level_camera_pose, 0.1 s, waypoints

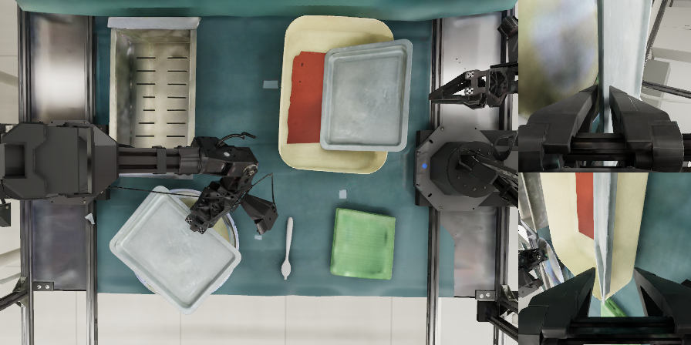R 364 719 150, -78 62 5, 62 78 0, 37. L -147 748 -137, -54 47 -70, -31 -88 -36, 7. Camera 859, -1 100 -2, 100 1 0
R591680287422562505562578500037 L463687216446547430469412464007

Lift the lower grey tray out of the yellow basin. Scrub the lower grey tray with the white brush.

R589683287421561504561579497038 L463692213444545431470411467000
